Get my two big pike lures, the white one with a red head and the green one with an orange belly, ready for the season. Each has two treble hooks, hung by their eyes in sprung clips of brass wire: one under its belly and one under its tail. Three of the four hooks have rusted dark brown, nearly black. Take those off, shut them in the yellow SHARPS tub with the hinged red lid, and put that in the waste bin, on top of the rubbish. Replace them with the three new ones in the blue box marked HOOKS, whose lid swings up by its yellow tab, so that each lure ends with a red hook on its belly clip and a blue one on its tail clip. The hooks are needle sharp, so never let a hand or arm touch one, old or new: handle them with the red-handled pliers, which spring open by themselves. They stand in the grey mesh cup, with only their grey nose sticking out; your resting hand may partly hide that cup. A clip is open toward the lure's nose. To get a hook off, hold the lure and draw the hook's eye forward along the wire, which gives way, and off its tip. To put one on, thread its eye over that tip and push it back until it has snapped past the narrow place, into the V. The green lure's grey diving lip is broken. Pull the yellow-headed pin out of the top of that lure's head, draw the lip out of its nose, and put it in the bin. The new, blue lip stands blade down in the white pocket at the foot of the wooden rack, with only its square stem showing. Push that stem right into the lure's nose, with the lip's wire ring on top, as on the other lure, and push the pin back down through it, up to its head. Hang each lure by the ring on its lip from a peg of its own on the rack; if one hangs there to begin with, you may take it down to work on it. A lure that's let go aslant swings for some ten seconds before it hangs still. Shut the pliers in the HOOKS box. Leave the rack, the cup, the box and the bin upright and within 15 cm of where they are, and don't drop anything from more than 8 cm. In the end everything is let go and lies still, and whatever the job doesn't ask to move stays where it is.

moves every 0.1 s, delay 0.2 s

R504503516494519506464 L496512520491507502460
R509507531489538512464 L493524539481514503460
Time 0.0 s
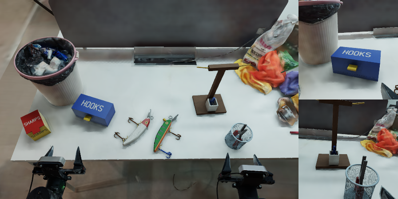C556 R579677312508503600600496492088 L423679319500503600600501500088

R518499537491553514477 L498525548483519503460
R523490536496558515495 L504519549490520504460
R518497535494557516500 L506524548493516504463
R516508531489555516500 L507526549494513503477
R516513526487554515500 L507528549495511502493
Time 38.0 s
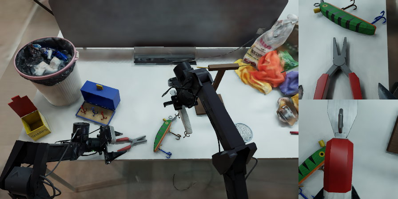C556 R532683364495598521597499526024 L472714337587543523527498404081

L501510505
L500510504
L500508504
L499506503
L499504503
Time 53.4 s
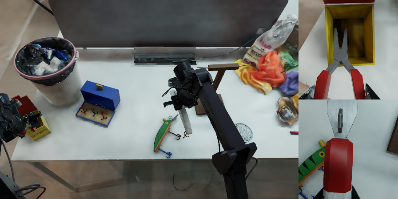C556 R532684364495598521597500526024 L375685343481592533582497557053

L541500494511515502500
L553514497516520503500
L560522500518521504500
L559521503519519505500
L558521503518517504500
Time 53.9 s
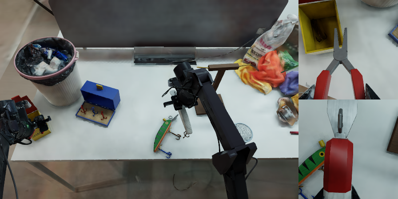C556 R532684364495598521597500526024 L394685339488584552593491536053

L558521502517515504500
L558521502518515504500
L558520501520516504500
L554518504522519504500
L552516507525521504500
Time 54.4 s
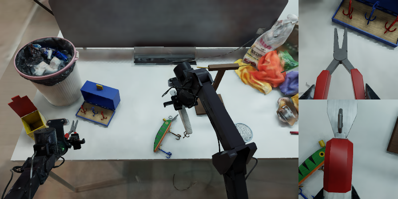C556 R532684364495598521597500526024 L424699336503568573600491504053

L535514517519515503500
L519513524513508502500
L507503520508502501500
L502498510505500500500
L500496504
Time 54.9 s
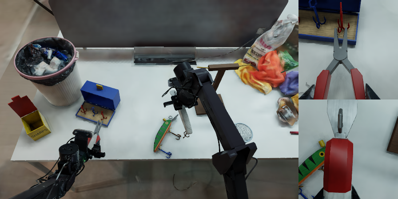C556 R532684364495598521597500526024 L439709340518552583598496482053

L499499502
L499499502
hold
hold
hold
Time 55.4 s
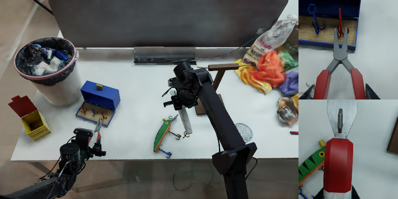C556 R532684364495598521597500526024 L439708341518550584598496481053

hold
hold
L501501505
L502503510
L502501509
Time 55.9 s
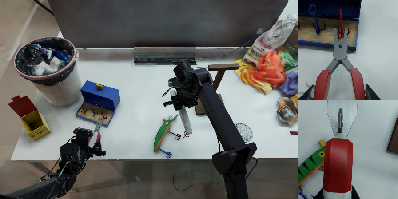C556 R532684364495598521597500526024 L439708341518550585598496482053

L502499509502500500500
L502499509
L502500509
L501499506
L501499505
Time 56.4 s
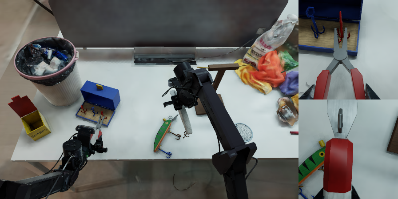C556 R532684364495598521597500526024 L440709346517550585598497482053

L501499506
L501499508
L501499506
L501499503
hold
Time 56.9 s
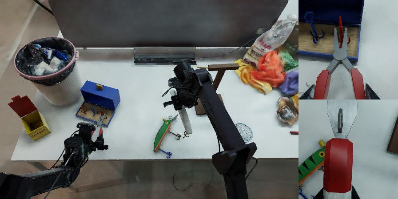C556 R532684364495598521597500526024 L440709348517549585598497482053

L500500501500500500490
hold
L500500500500500500460
L500499500500500500460
L500499500500500500460
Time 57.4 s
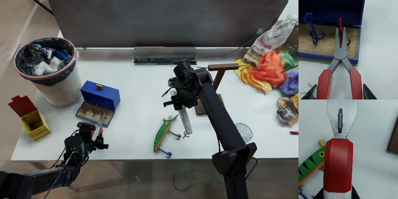C556 R532684364495598521597500526024 L441709349517549585598497482045

L500500500500500500460
L500500500500500500460
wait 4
L500489498
L500478496
L500472487
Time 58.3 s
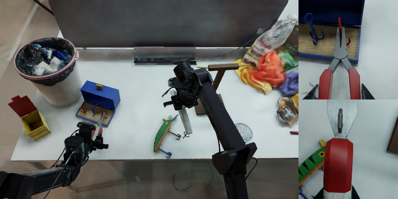C556 R532684364495598521597500526024 L440708348517550585598497482044

L500474478498501501490
L517484489497511501490
L535494503497521502490
L554498516499531501490
L562497523500535501490
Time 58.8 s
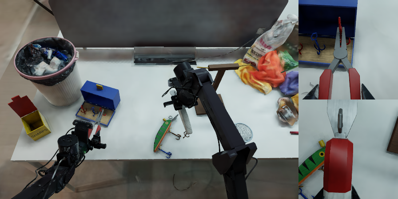C556 R532684364495598521597500526024 L445696346526549583596497472044

L565497526501537501490
L565496526502537501490
L564498523501537502490
L564499522500537502490
L561499519500535501490
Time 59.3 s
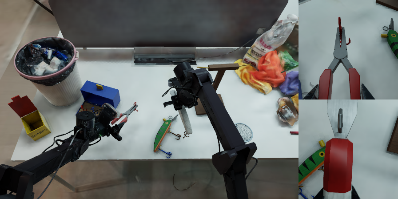C556 R532684364495598521597500526024 L474694359565549559567499426044

L559501516499534501490
L550501511499526501490
L543501506499519501490
L535500502498510500490
L531499501498505499490
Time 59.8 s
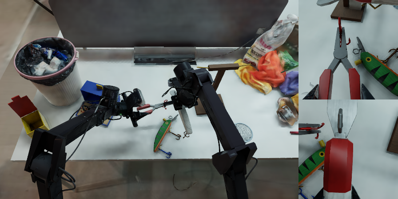C556 R532684364495598521597500526024 L500693369582550527530502405044

L519500498498502499490
L507501498
L501501499
hold
hold
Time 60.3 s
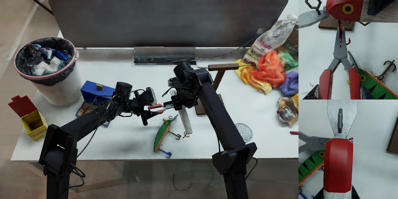C556 R532684364495598521597500526024 L508693369583550523526501403044

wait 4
L501499497
L501498496
L501498495
L501498494
L501497493
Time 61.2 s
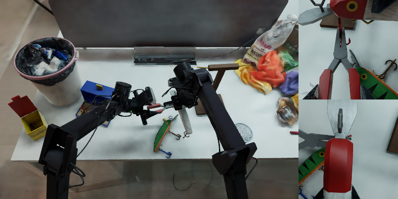C556 R532684364495598521597500526024 L508694369583551523527500404044

L502494492
L503494491
L504495491
L504497491
L503497490
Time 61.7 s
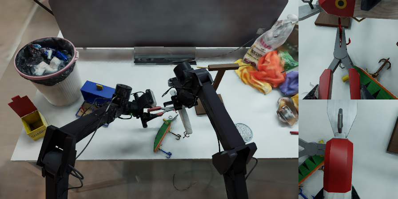C556 R532684364495598521597500526024 L508694365583551522526499403044

L504497488
L505498487
R499499502 L504499491
R499499502 L503501491
R499499502 L504502489
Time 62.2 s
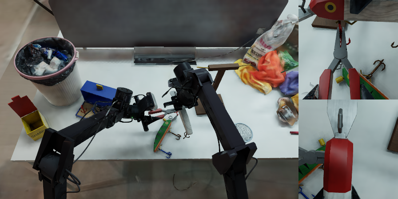C556 R532684363495598520597500526024 L509694362583550524527500404044

R499499502 L504502488
L503503491
L501504497
R500502497 L498503502
R500502497 L498504502
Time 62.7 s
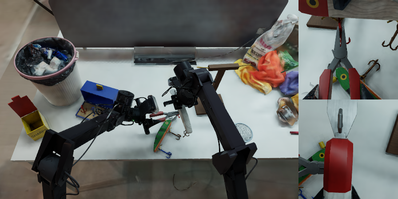C556 R532683364495597522597499526024 L510694359584550523526500404044

R500502498 L499504502
R500501498 L500502502
R500501498 L499501502
L499501501
hold
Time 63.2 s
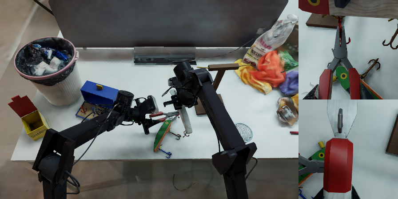C556 R532683364495597522597499526024 L510695360584550522526499403044

hold
hold
hold
hold
hold
hold
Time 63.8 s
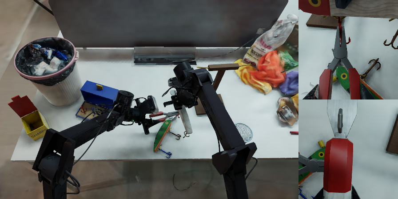C556 R532683364495598521597499526024 L510695360584550522526500403044

L499500501500500500514
L499500501500500500505
L500499500
L501498499
L490498496
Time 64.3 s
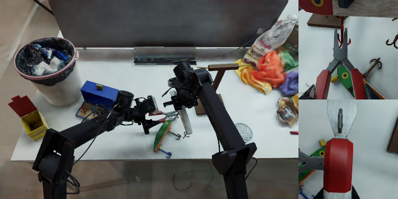C556 R531683364495598520597500526024 L510695360583550523527500404052

L479498492
L473497487
L472493486500502499507
L476494476
L480496467500503498500
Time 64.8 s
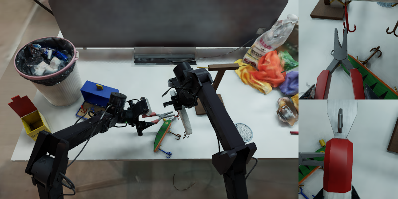C556 R531683364495598520597500526024 L499696358582551525529500404052

L483496464501503498500
L499494466502503498500
L514493466502502498500
L522495467501502498500
L515496478
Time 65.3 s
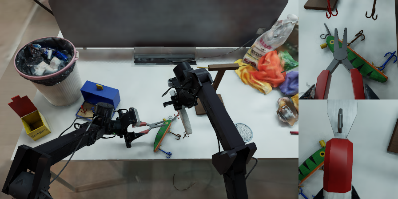C556 R531683364495598521597500526024 L494696343583551524527501404052

L515497489
L517498493501500499500
L519498493
L516499493
L512501496
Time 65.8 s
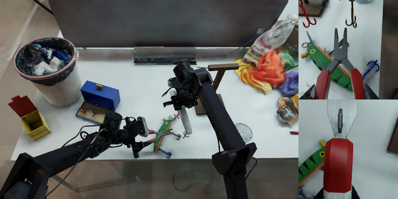C556 R531683364495598521597500526024 L502696336583550524526503403052

L510501497
L509500497
L509499496500500499500
L510499497
L510499497
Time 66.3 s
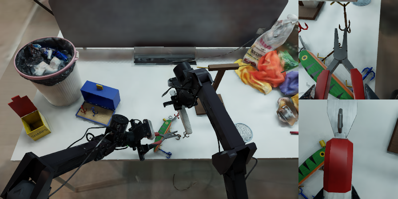C556 R531683364495598521597500526024 L506696334583551524526503404052

L506500497
L503499499
L502498500
L502498499
L502498499
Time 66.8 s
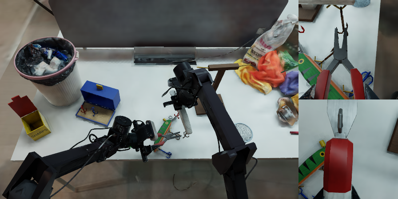C556 R531683364495598521597500526024 L508697334583551525527503404052

L502499499
L502498499
L502499499
hold
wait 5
L504500501
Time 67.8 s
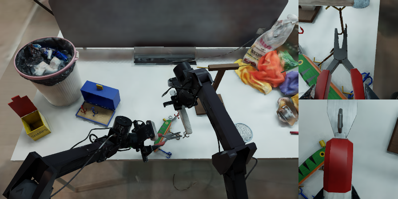C556 R531683364495598521597500526024 L509696333583550524526502404052

L509501502501500499500
L512502503
L511502504
L510501506
L509501506
L509501506
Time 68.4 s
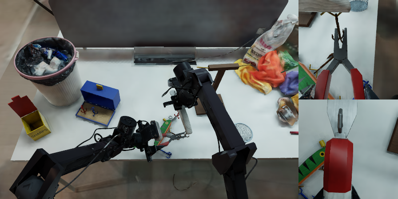C556 R531683364495598521597500526024 L514697334584549523525502403052

L508501505
L504501504
L501501503
L499501503500499500490
L499501502
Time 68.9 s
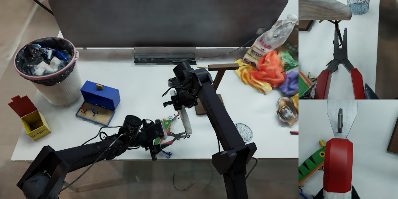C556 R531683364495598521597500526024 L517697335584549523525502403052

L498500502501499501460
L498500501501499501460
L499501500500499501460
L499501500500499500460
L499500500500500500460
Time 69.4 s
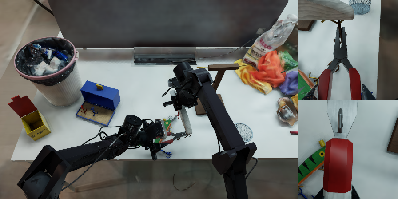C556 R532683364495598521597499526024 L517697336584549524526503403046

L499498503
L498496506
L497495508
L498495508
L497497509
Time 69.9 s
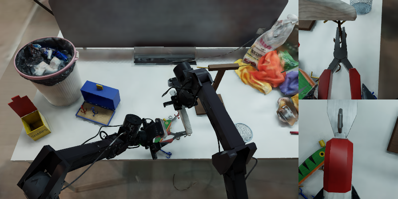C556 R532683364495598521597499526024 L517696337584549524526503404046

L497499510
L498499511
L497499512
R501501498 L497499512
R500501497 L496500513
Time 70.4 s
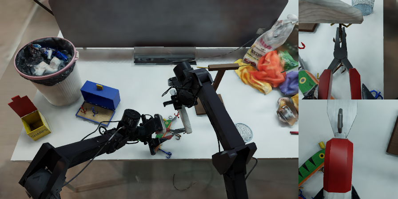C556 R532683365495597522597499525024 L516695340584549521524502403046

R499501496 L495500515502497500490
R498501496 L494501517502496501490
R499500496 L494501518502496501490
R499499497 L495500516502496501490
R499499499 L496500510501497500490
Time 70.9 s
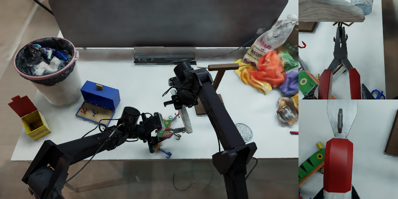C556 R532684364496598521597499526024 L516696343585549521523501403045

R501498506503500500490
R501499506503500500490
R502499505
R502499503
R501500502
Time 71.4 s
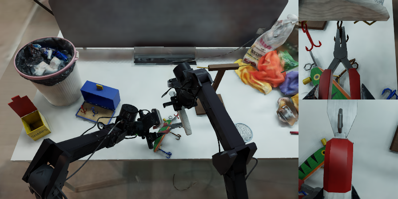C556 R531684363494598520596501526024 L514696346584549524526503404045

hold
hold
hold
hold
hold
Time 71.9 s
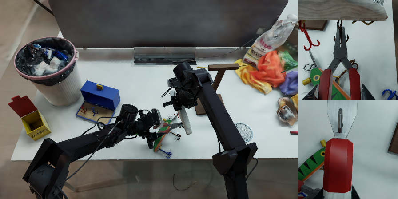C556 R531684364494598521596500527024 L514696346584549524526502404045

hold
hold
hold
hold
hold
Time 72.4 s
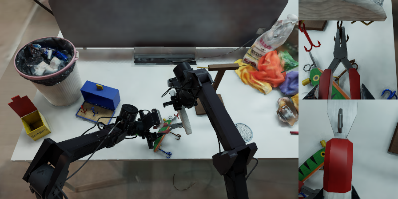C556 R531683364494598521596500527024 L514696346584549524526502403045

hold
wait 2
L480500496500499501490
L460500492500498501490
L441493494496490501490
L434485499494483502490
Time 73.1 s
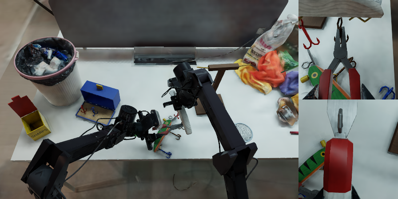C556 R531683364494598521596500527024 L508697344584549524526501404045

L431481500491478502490
L429483501489475503490
L428487501487474504490
L427488501486473504490
L426488500485472504490
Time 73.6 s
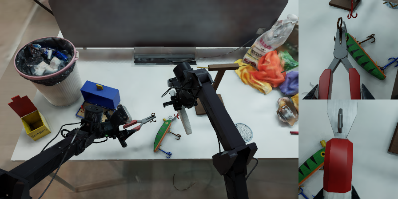C556 R531683364494598521596500527024 L477686346571554544556493418045

L426486500486472504490
L426486500486471504490
L426487499485470504490
L426488499484469504490
L426488498484468504490
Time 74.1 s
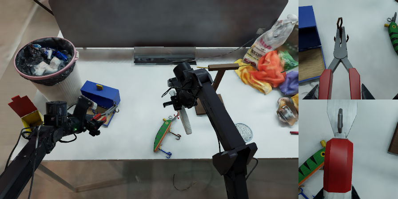C556 R531683364494598521596500527024 L443678349545568559587483453045

L426492496483466504490
L426496494482464503490
L425501491481462503490
L424504488480460504490
L424506484479458504490
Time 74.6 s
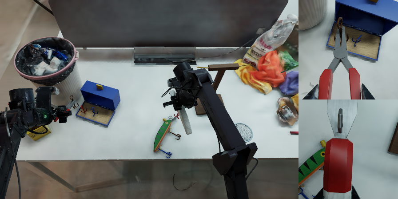C556 R531683364494598521596500527024 L408672351509582556598484508045

L424507483479457505490
L452506485485472503490
L481505487491487502490
L498501491496497500490
L499500494
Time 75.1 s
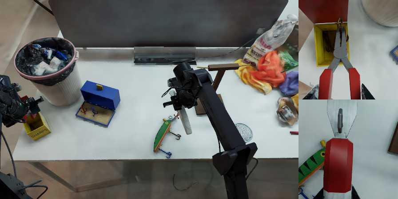C556 R531683364494598521596500527024 L382674348482592534583496556045

L498500494
L499501494
L499501495
L498500497
L499500497
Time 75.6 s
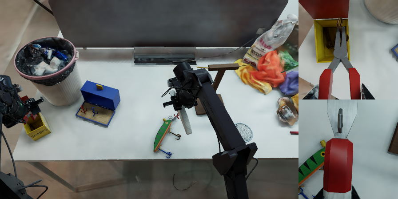C556 R531683364494598521596500527024 L383674348482593533583497556045

hold
hold
hold
hold
hold
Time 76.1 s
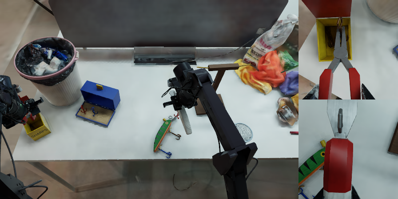C556 R531683364494598521596500527024 L382674347481593532583497556045

L499511500
L499522500500499500490
L498526502
L498521504
L498515504
L498511504
L499509504
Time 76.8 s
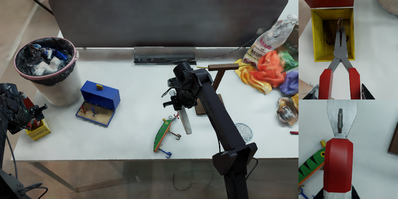C556 R531683364494598521596500527024 L382685346481593530582498557045

L499508503
L499507502
L499506503
L499506503
L499505503
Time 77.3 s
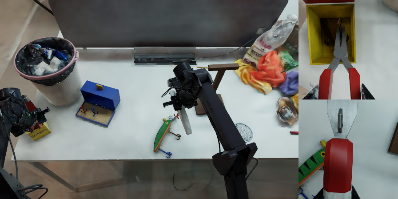C556 R531683364494598521596500527024 L382689346481593531582498557045

L499503502
L499500503
L499500502501499500514
L499501502501499500506
L499501502
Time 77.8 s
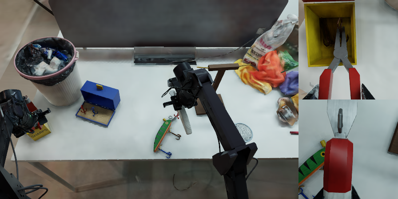C556 R531683364494598521596500527024 L382691346481593531582498557045

hold
hold
hold
hold
L500482501
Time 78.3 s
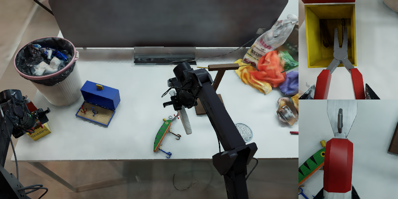C556 R531683364494598521596500527024 L382691347481593532582497557053

L501464501
L505461500502507500500
L510472497504513499500
L519490496508525498500
L524499499513534499500
L527506498516540499500
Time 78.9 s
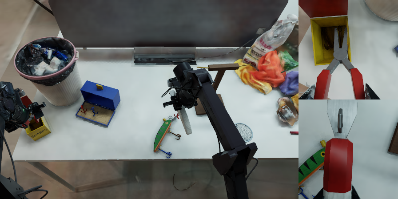C556 R531683364494598521596500527024 L384678346486591540589494546053

L527507498518542499500
L527508497520542499500
L528509497520543499500
L531517507521543499500
L533523516521544499500
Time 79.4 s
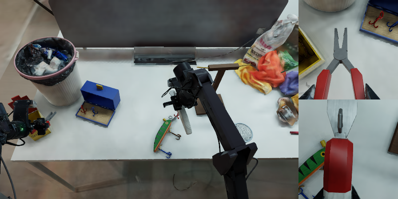C556 R531683364494598521596500527024 L395684342520578559598485486053

L534532526520541499500
L535534531520538498500
L531531528515526498500
L525526523510515499500
L515511514506507499500
